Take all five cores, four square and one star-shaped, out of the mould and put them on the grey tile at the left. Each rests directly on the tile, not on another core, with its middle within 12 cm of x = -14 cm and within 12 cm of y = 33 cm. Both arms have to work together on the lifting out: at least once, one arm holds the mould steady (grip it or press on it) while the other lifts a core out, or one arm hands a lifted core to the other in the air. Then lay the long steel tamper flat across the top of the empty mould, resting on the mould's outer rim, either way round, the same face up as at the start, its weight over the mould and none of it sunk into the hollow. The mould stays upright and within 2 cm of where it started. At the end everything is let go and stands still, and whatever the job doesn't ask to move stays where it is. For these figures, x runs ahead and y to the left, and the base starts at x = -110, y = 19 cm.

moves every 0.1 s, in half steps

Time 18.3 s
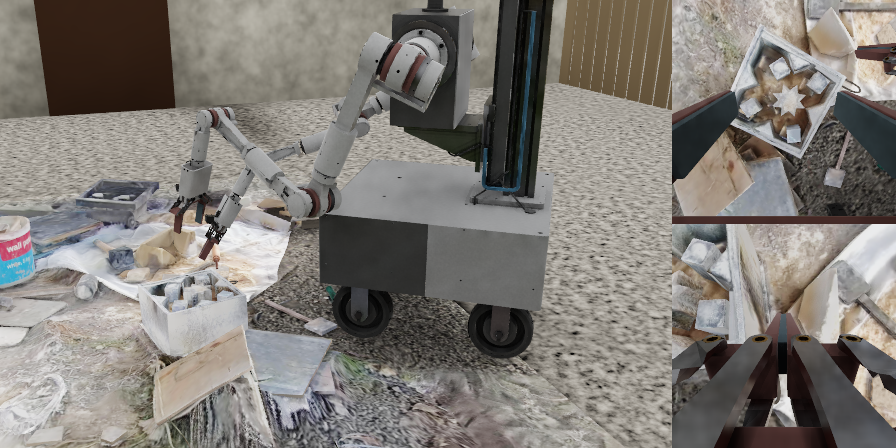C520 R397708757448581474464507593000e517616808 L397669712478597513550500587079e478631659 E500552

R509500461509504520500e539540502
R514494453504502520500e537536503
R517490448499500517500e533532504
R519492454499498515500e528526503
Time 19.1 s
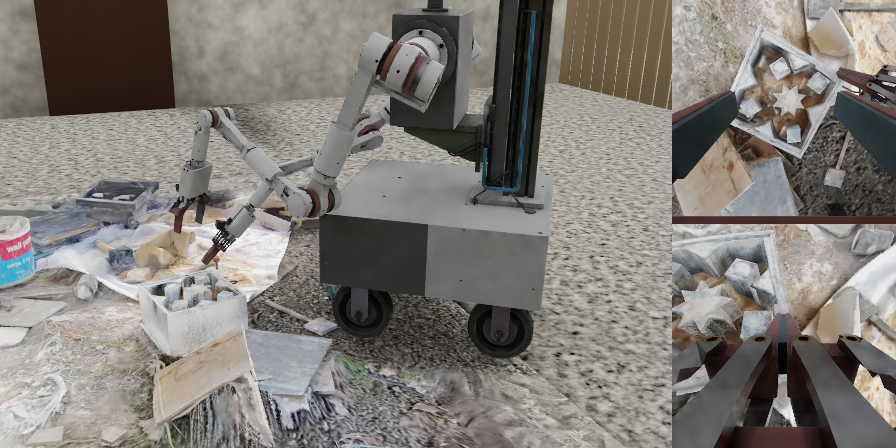C520 R401705744434571475465500594000e527626809 L397669712478597513550500587079e478631659 E500552

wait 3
R501504502
R501508502501500497500
R503508503
R501506502501500497500
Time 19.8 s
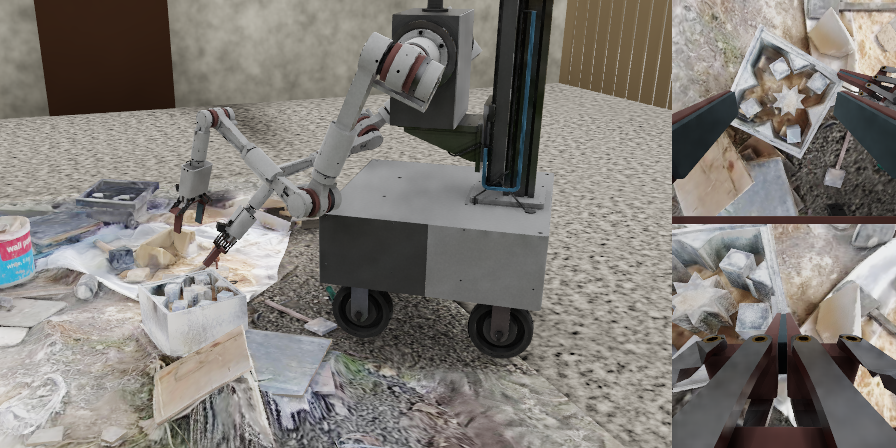C520 R402707745435572476465500594000e526626808 L397669712478597513550500587079e478631659 E500552

R501508502
R501508502501500497500
R501504502
R503504501
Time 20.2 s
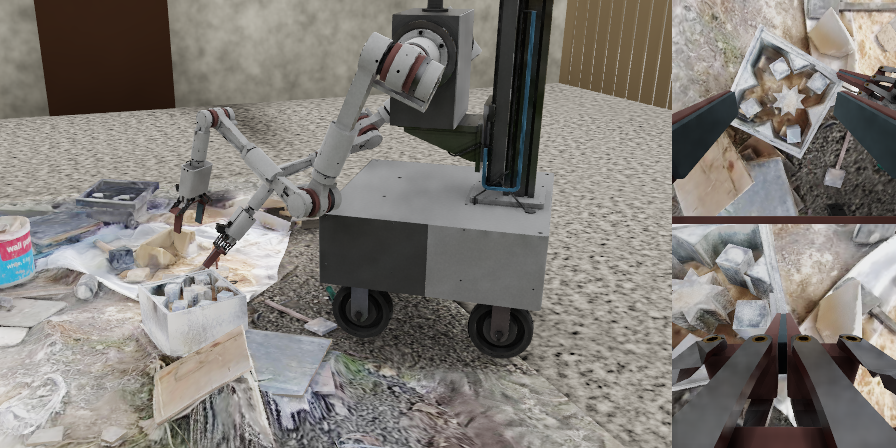C520 R402709745436573476465500594000e526625808 L397669712478597513550500587079e478631659 E500552

R504506501
R507506502
R505506503
R504506501
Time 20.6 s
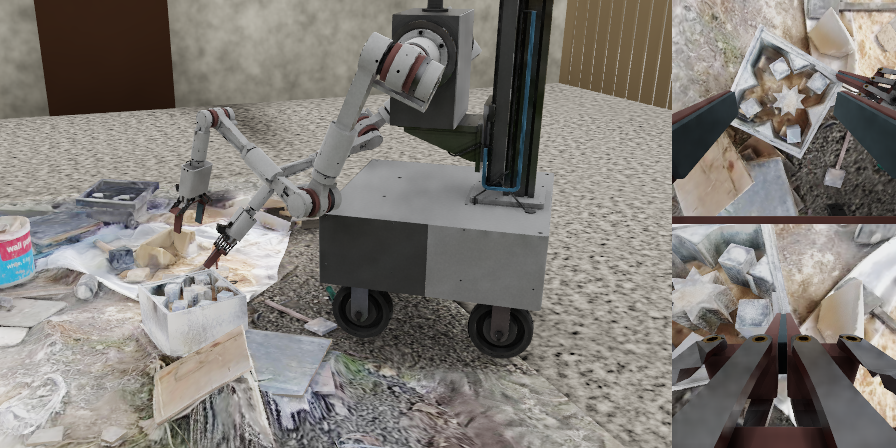C520 R402709744436573476465500594000e526625808 L397669712478597513550500587079e478631659 E500552

R505506503
R507506502
R505506503
R505506503
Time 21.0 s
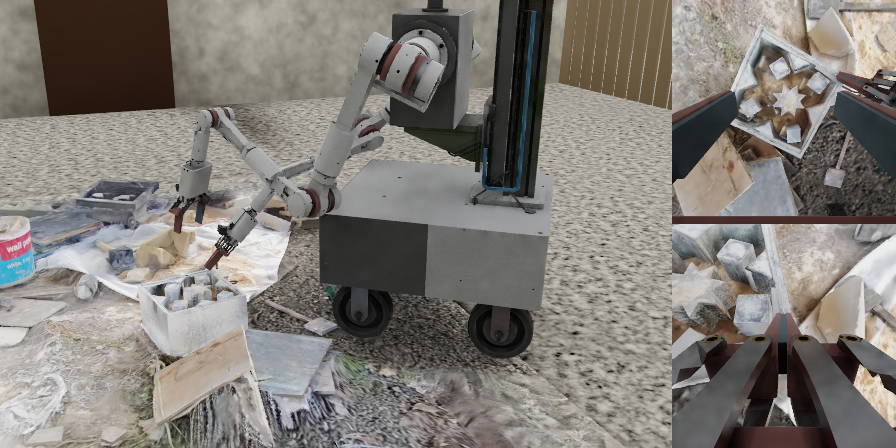C520 R403710745436573476465500594000e527626808 L397669712478597513550500587079e478631659 E500552

R500500500
R500500500
R503500501
hold
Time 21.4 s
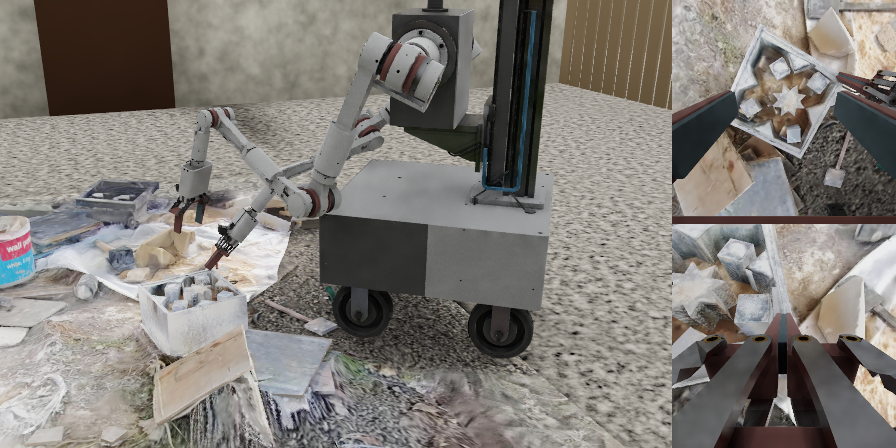C520 R403710745436573476465500594000e527626808 L397669712478597513550500587079e478631659 E500552

R503502501
R505506503
R508506504
R508506504
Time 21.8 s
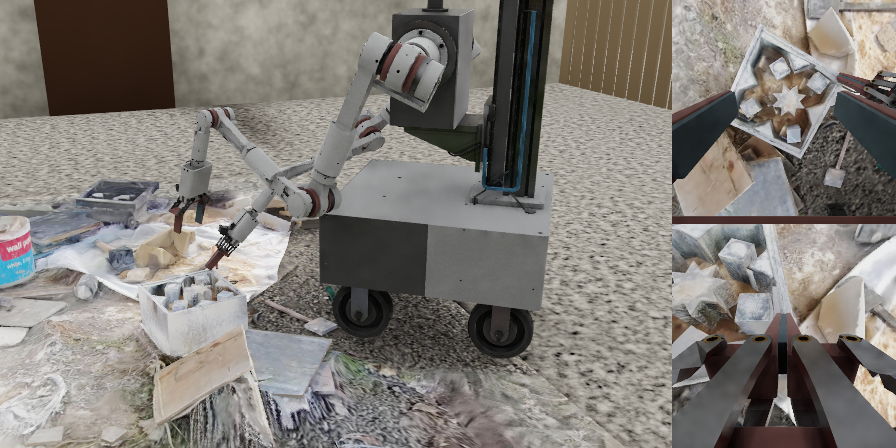C520 R403710745435572475464500593000e528627809 L397669712478597513550500587079e478631659 E500552

R505506503
R503504501
R503502501
R503502501
R503504503
R503504503
hold
R503502501
R503502501 L522548497495498491500e505506490
R503504501 L575652484487492473500e520520466
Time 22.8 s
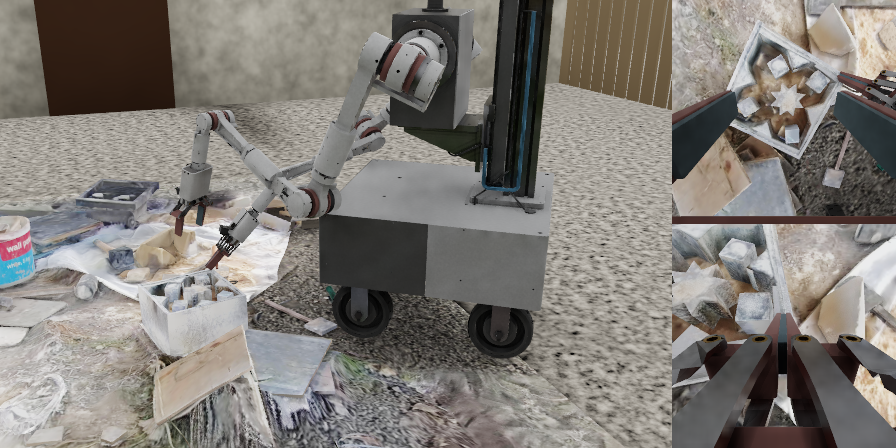C520 R404710745435572475464500593000e528627809 L400676713482598511548499588079e479631657 E500552

R503504501 L624726462479488461500e534530449
R503502501 L619690451479490467500e530524457
L558584471489496485500e515510480
R501504504 L512518492
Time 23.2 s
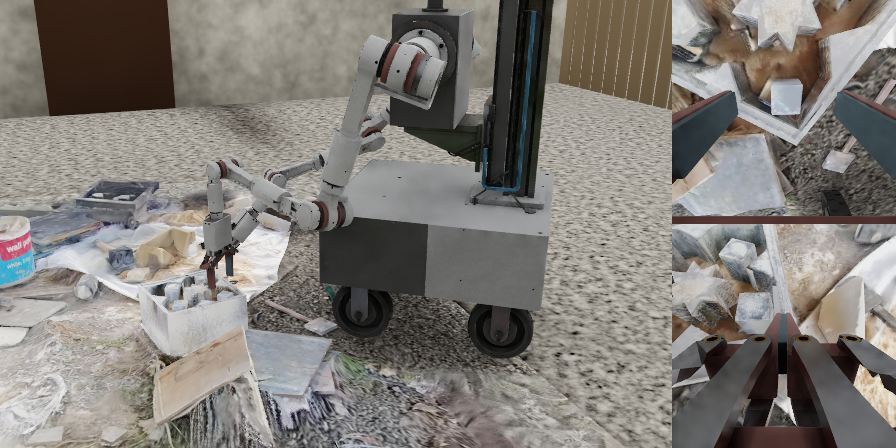C520 R404710745435572475464500593000e528627809 L419706706501600499543500590079e484636650 E500552

R503504501
R503502501
R503502501
R503504503
R503504501
hold
R503502503
R501502504
R501504502
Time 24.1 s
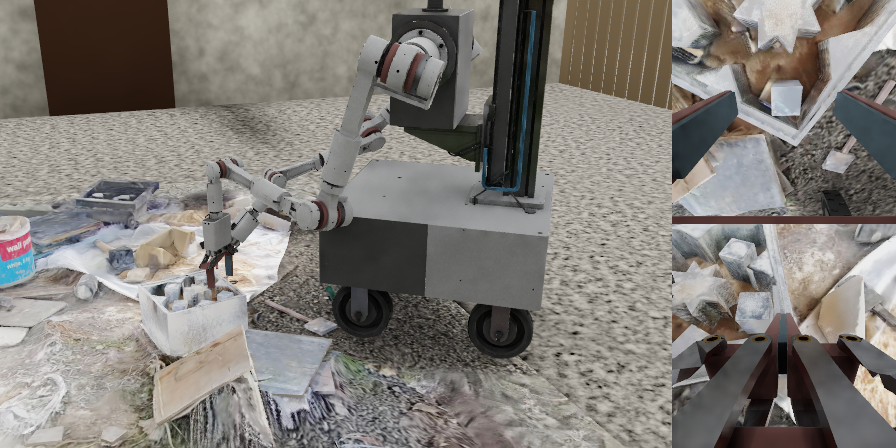C520 R404710745435572475465501594000e528627809 L419706706501600499543500590079e483636651 E500552

R503504501 L500502500500500500466
R503502503 L500504500500498500466
R503502503 L500506500500498500475
R503504501 L500506500500500500494
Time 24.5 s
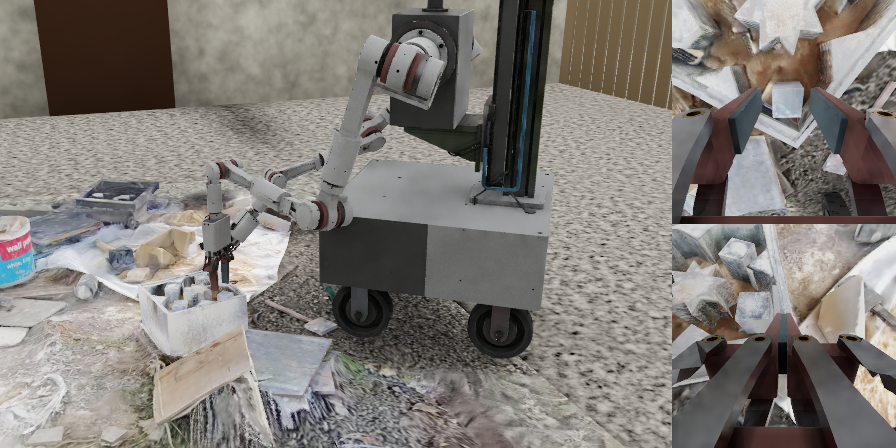C520 R404710745435572475465500594000e528627809 L419707706501600499543500590043e483636651 E500552

L500506500
L500506500500498500500
R501504504 L500508500
R501504504 L500508500
